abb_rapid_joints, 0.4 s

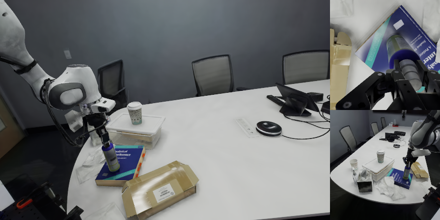R joints 30 15 -23 -146 14 161 15, 450 40 205, 0 -1 -100, 35 94 -1, 28. Camera 123 -544 644, 72 52 -46, 54 -84 -11
MoveAbsJ [29.9,15.1,-22.6,-146.3,13.7,160.8,14.6], vmax, fine, tool0;
g_MoveTo 28.5;

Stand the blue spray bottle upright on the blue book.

MoveAbsJ [28.3,16.3,-20.9,-146.0,16.1,161.8,12.3], vmax, fine, tool0;
g_MoveTo 60.3;
